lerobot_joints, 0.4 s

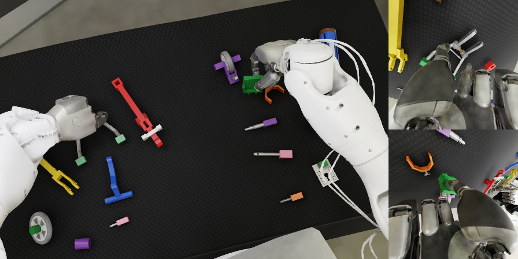R joints 44 -27 57 75 -119 47 -27, 546 -172 76, -15 23 -96, -93 29 21, 8, tips -37 -89 191, -37 -104 192, -20 -77 100, 0 -78 94, 18 -84 82. L joints 99 -35 -55 59 -129 -41 19, 558 271 52, 43 12 -89, 31 -95 2, 71, tips -53 57 197, -52 141 198, -22 77 101, -3 78 96, 16 84 85. Camera 239 62 940, 25 -6 -97, -24 -97 0
{"right_j1.pos": 44.4, "right_j2.pos": -26.5, "right_j3.pos": 56.7, "right_j4.pos": 75.5, "right_j5.pos": -119.0, "right_j6.pos": 47.4, "right_j7.pos": -27.1, "right_grip.pos": 8, "right_thumb_x.pos": -37.3, "right_thumb_y.pos": -89.2, "right_thumb_z.pos": 190.9, "right_index_x.pos": -37.1, "right_index_y.pos": -103.9, "right_index_z.pos": 192.2, "right_middle_x.pos": -20.2, "right_middle_y.pos": -77.0, "right_middle_z.pos": 100.2, "right_ring_x.pos": -0.5, "right_ring_y.pos": -78.4, "right_ring_z.pos": 94.3, "right_little_x.pos": 17.7, "right_little_y.pos": -84.3, "right_little_z.pos": 82.0, "left_j1.pos": 98.9, "left_j2.pos": -34.9, "left_j3.pos": -54.6, "left_j4.pos": 58.7, "left_j5.pos": -129.2, "left_j6.pos": -41.2, "left_j7.pos": 18.6, "left_grip.pos": 75, "left_thumb_x.pos": -52.7, "left_thumb_y.pos": 56.9, "left_thumb_z.pos": 197.0, "left_index_x.pos": -52.1, "left_index_y.pos": 140.9, "left_index_z.pos": 197.6, "left_middle_x.pos": -22.1, "left_middle_y.pos": 76.9, "left_middle_z.pos": 101.4, "left_ring_x.pos": -3.5, "left_ring_y.pos": 78.4, "left_ring_z.pos": 96.0, "left_little_x.pos": 16.0, "left_little_y.pos": 83.7, "left_little_z.pos": 84.9}

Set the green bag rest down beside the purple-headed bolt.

{"right_j1.pos": 35.1, "right_j2.pos": -21.9, "right_j3.pos": 54.0, "right_j4.pos": 90.0, "right_j5.pos": -114.4, "right_j6.pos": 54.7, "right_j7.pos": -34.7, "right_grip.pos": 0, "right_thumb_x.pos": -37.6, "right_thumb_y.pos": -88.7, "right_thumb_z.pos": 191.1, "right_index_x.pos": -37.2, "right_index_y.pos": -104.1, "right_index_z.pos": 192.3, "right_middle_x.pos": -20.2, "right_middle_y.pos": -77.0, "right_middle_z.pos": 100.2, "right_ring_x.pos": -0.5, "right_ring_y.pos": -78.4, "right_ring_z.pos": 94.3, "right_little_x.pos": 17.7, "right_little_y.pos": -84.3, "right_little_z.pos": 82.0, "left_j1.pos": 98.9, "left_j2.pos": -34.9, "left_j3.pos": -54.6, "left_j4.pos": 58.7, "left_j5.pos": -129.2, "left_j6.pos": -41.2, "left_j7.pos": 18.6, "left_grip.pos": 77, "left_thumb_x.pos": -52.5, "left_thumb_y.pos": 57.1, "left_thumb_z.pos": 197.0, "left_index_x.pos": -51.9, "left_index_y.pos": 140.5, "left_index_z.pos": 197.6, "left_middle_x.pos": -22.1, "left_middle_y.pos": 76.9, "left_middle_z.pos": 101.4, "left_ring_x.pos": -3.5, "left_ring_y.pos": 78.4, "left_ring_z.pos": 96.0, "left_little_x.pos": 16.0, "left_little_y.pos": 83.7, "left_little_z.pos": 84.9}
